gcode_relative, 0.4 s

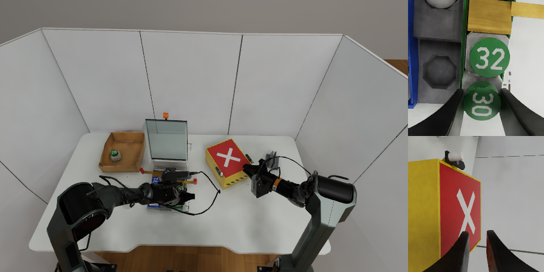R 386 -232 151, 66 70 -28, 26 14 96, 16. L 281 57 75, 33 -5 -94, 3 -100 6, 33. Camera -103 -45 923, 65 -1 -76, 1 -100 2

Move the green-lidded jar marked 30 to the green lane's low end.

T1 G91 G1 X0.0 Y0.0 Z0.0 A0.0 B0.0 C0.0 S16.2
T2 G91 G1 X0.2 Y-1.0 Z-1.4 A1.1 B-0.3 C-0.1 S0.0
